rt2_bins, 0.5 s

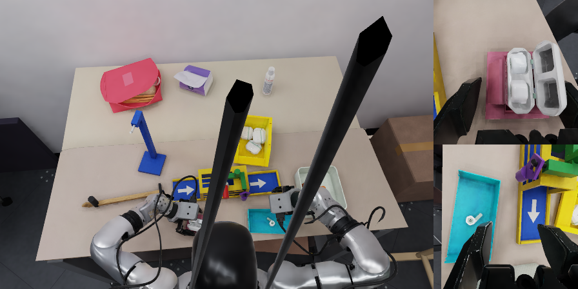R 250 -171 120, 30 43 -85, 92 8 37, 47. L 224 63 16, -18 -69 -70, -97 26 0, 70. Camera -49 21 1004, 49 -3 -87, -5 -100 1

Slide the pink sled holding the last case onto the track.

0 128 128 128 128 128 128 108 128 129 136 128 128 128 107
